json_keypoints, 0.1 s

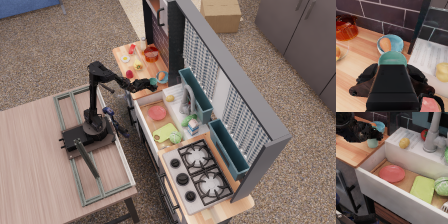R 332 142 47, 75 33 -58, 40 -92 0, 53. Camera 27 -741 1214, 22 50 -84, 91 -42 -1
{"arm": {"points": [241.8, 102.7, 116.2, 316.9, 175.6, 47.1, 346.1, 109.0, 46.9]}}

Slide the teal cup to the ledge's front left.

{"arm": {"points": [244.7, 103.8, 116.3, 321.0, 173.8, 47.2, 347.6, 113.2, 46.9]}}
